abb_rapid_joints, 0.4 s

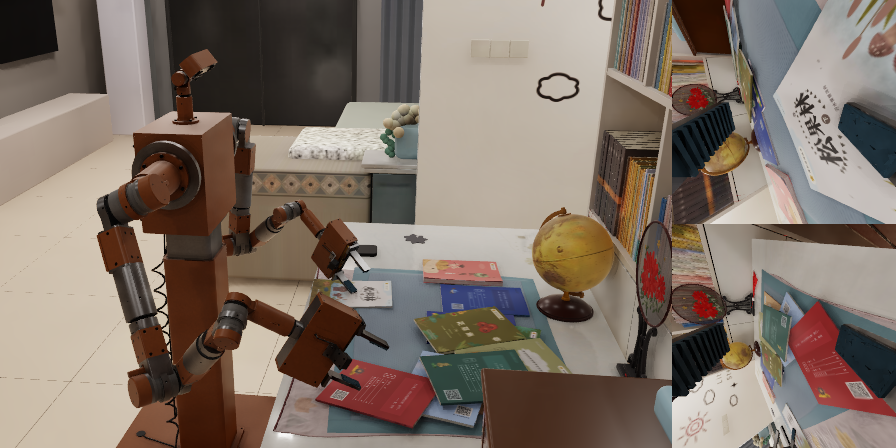R joints 116 -62 -52 -99 53 97 52, 516 -539 161, 79 29 -54, -51 -18 -84, 88. L joints -84 -90 140 -130 12 68 84, 438 81 56, 66 -55 -52, -39 34 -86, 87. Torso joints 65. Base. Head 0 52. Camera 606 -1716 877, -12 93 -34, 99 13 0
T_ROB_R: MoveAbsJ [116.0,-62.3,-52.0,-98.5,53.3,96.7,51.7], vmax, fine, tool0;
T_ROB_R: g_MoveTo 88.0;
T_ROB_L: MoveAbsJ [-84.1,-89.8,140.0,-130.4,12.0,67.7,84.3], vmax, fine, tool0;
T_ROB_L: g_MoveTo 87.0;
Set_torso [65.1];
Set_base [0.0,0.0,0.0];
Set_head [0.0,52.0];

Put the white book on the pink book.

T_ROB_L: MoveAbsJ [-81.0,-89.2,141.6,-133.3,14.4,68.2,85.1], vmax, fine, tool0;
T_ROB_L: g_MoveTo 88.0;
Set_base [-0.1,0.0,0.0];
Set_head [0.0,51.9];
